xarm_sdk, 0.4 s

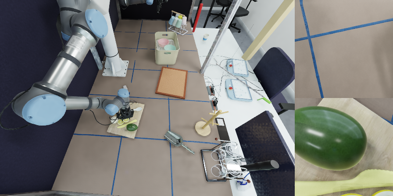R 214 -657 46, -6 -18 -98, -92 -38 12, 59. L 467 690 317, 0 0 -100, -21 -98 0, 87. Camera 425 -1094 1037, -3 56 -83, 100 6 0
right.set_servo_cartesian([213.9, -657.3, 45.8, 172.9, -8.4, -66.3])
right.set_gripper_position(570)
left.set_servo_cartesian([466.8, 689.6, 317.5, -179.9, -0.1, -12.4])
left.set_gripper_position(845)

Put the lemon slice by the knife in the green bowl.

right.set_servo_cartesian([214.0, -656.9, 76.6, 175.2, -14.4, -66.8])
right.set_gripper_position(437)
left.set_servo_cartesian([467.1, 689.6, 317.5, -179.8, -0.1, -12.4])
left.set_gripper_position(849)
